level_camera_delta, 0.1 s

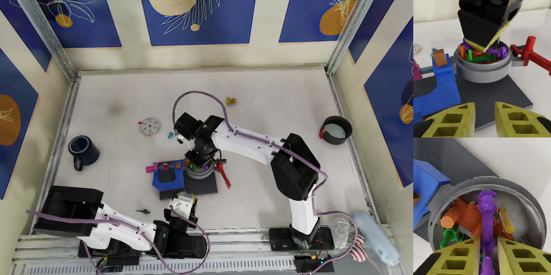R -34 883 429, -15 98 13, 69 1 72, 13. L -67 873 302, 23 25 94, 97 1 -24, 15. Camera 977, -1 86 51, 100 1 0

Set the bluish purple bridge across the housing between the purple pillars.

R500500499499500500510 L500500500500500500501
